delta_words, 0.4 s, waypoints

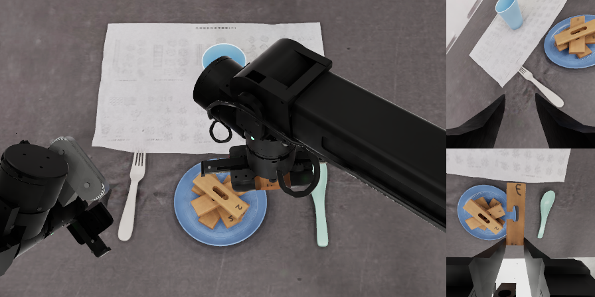R 69 584 242, 9 100 3, 99 -10 6, 27. L -179 595 249, 24 74 63, 59 40 -70, 47. Camera 712, 1 89 45, 100 -1 0

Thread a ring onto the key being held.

R right 70 up 20 away 10 tipnear 6 ccw 37 tipleft 6 close 27 L right 80 tipnear 13 cw 34 tipleft 22 close 1
